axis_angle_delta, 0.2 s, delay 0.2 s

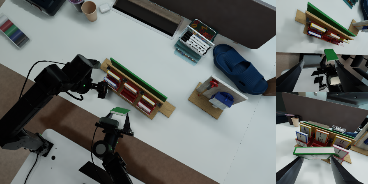R 307 48 140, 96 21 -17, 24 -96 18, 63. L 334 161 245, 22 -29 -93, 22 -92 34, 82. Camera 248 -73 1126, 17 10 -98, 48 -87 0

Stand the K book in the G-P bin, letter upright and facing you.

right position: 1.1 0.3 -0.2; rotation: 0.50 0.59 -0.63 10.4; gripper: 5.1
left position: 1.8 4.9 0.9; rotation: 0.49 -0.78 -0.38 9.7; gripper: 8.3
